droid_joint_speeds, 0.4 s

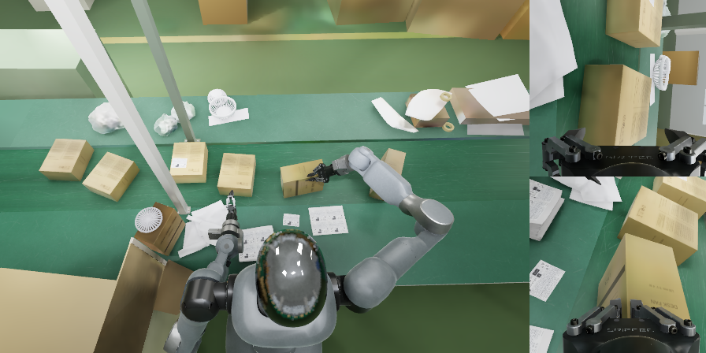R joints 14 36 -65 79 31 8 -57, 543 -165 169, 11 67 -73, 93 18 31, 11. L joints 92 -71 -17 -128 -99 -26 -35, 463 188 138, 90 1 -44, 44 5 90, 102. Camera -96 50 1336, 49 -1 -87, -3 -100 0

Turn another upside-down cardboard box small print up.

[-0.03, 0.03, -0.01, -0.05, -0.01, 0.07, 0.01, 1.00, 0.00, 0.00, 0.00, 0.00, 0.00, 0.00, 0.00, 0.00]
